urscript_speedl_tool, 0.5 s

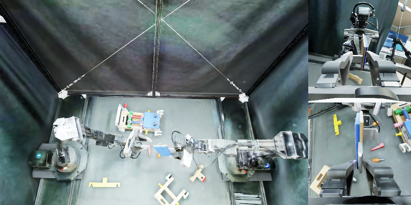R 116 1032 220, -72 69 0, 23 24 94, 11. L 4 1018 269, 93 -30 -20, -29 -28 -92, 28. Camera 1236, 3 90 44, 100 -3 0

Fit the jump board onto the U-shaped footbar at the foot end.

speedl(in_tool([0.001, 0.000, 0.001, 0.01, 0.01, 0.02]), a=5) # right
rq_move(255) # right
speedl(in_tool([0.001, 0.000, -0.001, 0.01, -0.01, 0.02]), a=5) # left
rq_move(140) # left
